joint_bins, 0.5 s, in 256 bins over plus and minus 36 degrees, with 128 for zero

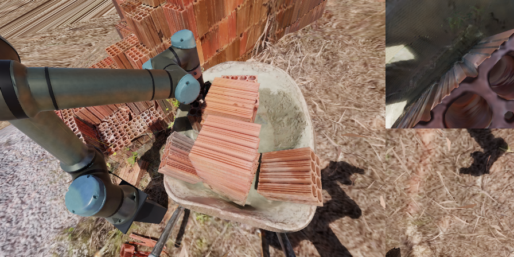R joints 45 -126 110 -96 -70 -40, 383 -558 806, 49 2 -87, -1 100 1, 88. L joints 61 -76 107 -123 -89 99, 543 358 499, 4 0 -100, 79 -61 3, 42. Camera 119 46 1041, 41 42 -81, 45 -87 -22

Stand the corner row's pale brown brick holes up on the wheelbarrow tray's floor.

128 128 128 128 128 128 255 128 120 121 143 128 128 123
